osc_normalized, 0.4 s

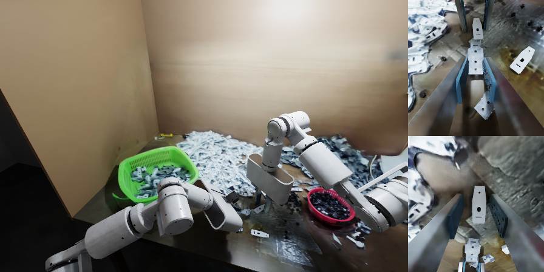R 517 -194 12, 0 -1 -100, -86 -52 0, 33. L 472 -107 32, 32 -62 -72, -90 -44 -2, 19. Base. Camera 51 6 590, 86 0 -52, -1 -100 -2

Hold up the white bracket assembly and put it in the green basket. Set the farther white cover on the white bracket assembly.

[0.002, -0.024, -0.002, -0.005, -0.001, -0.004, 0.41, 0.000, 0.000, 0.000, 0.000, 0.000, 0.000, 0.71, 0.000, 0.000, 0.000]
